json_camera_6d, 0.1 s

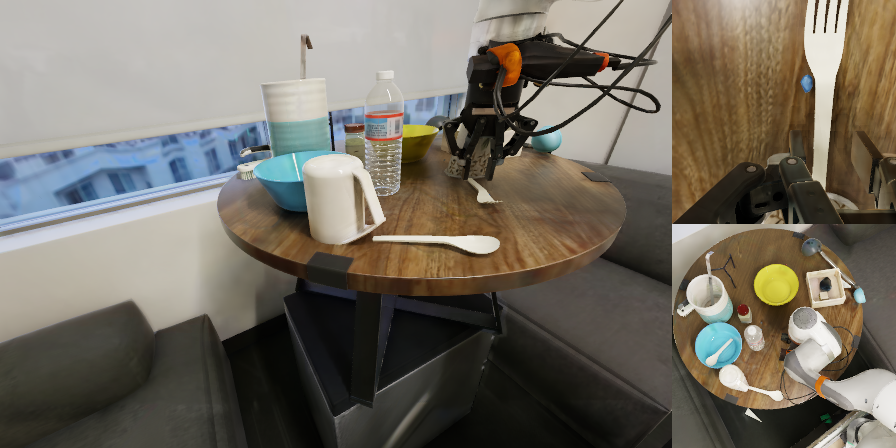R 250 -90 470, 6 88 48, -98 -3 20, 36. Camera 191, -7 -88 -48
{"arm": {"position": [0.250, -0.090, 0.470], "rotation": [-0.188, 0.479, -0.857, -0.980, -0.034, 0.196], "gripper": 0.036}}

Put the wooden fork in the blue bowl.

{"arm": {"position": [0.252, -0.082, 0.473], "rotation": [-0.182, 0.479, -0.859, -0.981, -0.030, 0.191], "gripper": 0.036}}
